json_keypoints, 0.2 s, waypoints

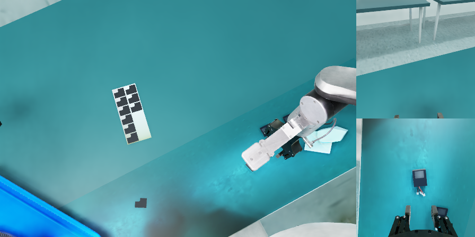R 260 -249 48, -4 19 -98, 98 18 0, 37. L 569 326 156, 79 -24 -57, -27 -96 2, 69. Camera 178 42 976, 25 -12 -96, -43 -90 0
{"right": {"points": [264.6, -271.7, 165.5, 232.1, -253.7, 47.9, 288.1, -243.6, 47.8]}, "left": {"points": [474.3, 354.0, 224.3, 556.4, 282.7, 156.6, 580.7, 368.7, 154.6]}}

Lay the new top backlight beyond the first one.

{"right": {"points": [260.5, -250.7, 165.4, 226.9, -233.3, 47.9, 283.8, -221.6, 47.7]}}
